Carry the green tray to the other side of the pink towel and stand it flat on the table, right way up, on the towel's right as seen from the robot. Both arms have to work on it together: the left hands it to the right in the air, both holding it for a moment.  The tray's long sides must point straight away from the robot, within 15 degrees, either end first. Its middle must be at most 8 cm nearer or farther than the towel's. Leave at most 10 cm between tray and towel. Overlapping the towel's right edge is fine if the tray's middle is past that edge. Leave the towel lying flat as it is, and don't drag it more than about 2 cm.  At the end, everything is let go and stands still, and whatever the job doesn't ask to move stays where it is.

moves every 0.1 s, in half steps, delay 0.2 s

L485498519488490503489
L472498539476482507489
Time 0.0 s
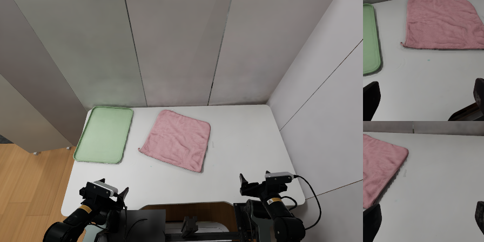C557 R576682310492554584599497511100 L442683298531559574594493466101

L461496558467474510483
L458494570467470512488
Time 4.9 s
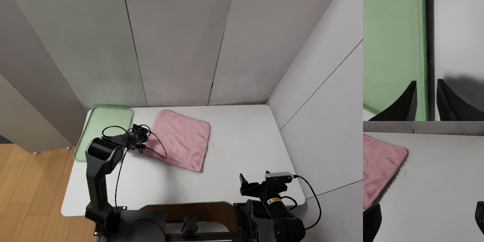C557 R576682310492554584599497511100 L429737364450584521585553493022

L476520503
L480520499
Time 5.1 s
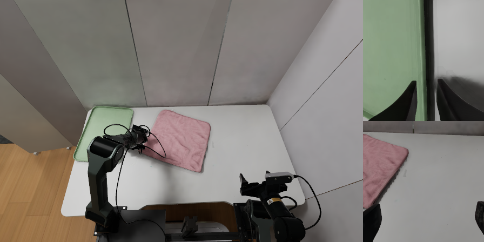C557 R576682310492554584599497511100 L427739365449583522585553493022

L482522497
L484516495
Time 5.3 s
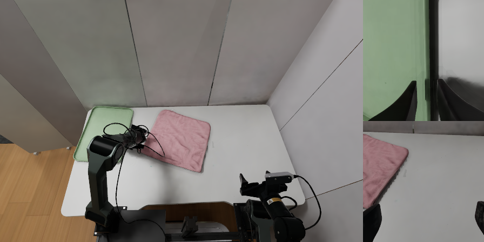C557 R576682310492554584599497511100 L425740366449583522585553494022

L484514495498496500490
L482516495496496500490
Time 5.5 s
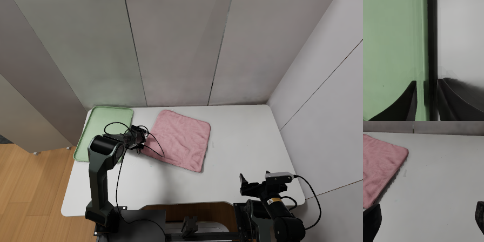C557 R576682310492554584599497511100 L425742366450583522585553494022

L484514493496496500495
L486512495
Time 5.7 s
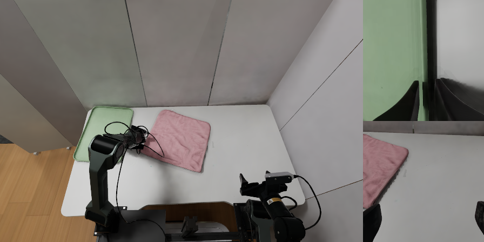C557 R576682310492554584599497511100 L425742367450583522585553494018

L486516495
L486516495498498500488
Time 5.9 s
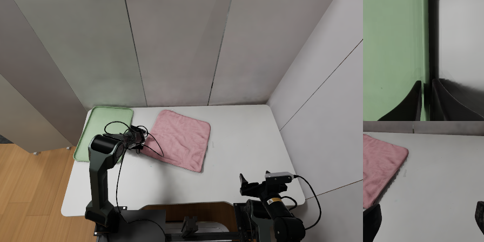C557 R576682310492554584599497511100 L424743367450584522585553494013

L488516493498498500488
L490512494498498500495
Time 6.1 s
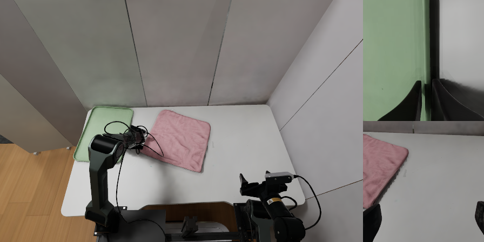C557 R576682310492554584599497511100 L424743367449583522585553494010

L492512492496498500495
L493512490496498500495
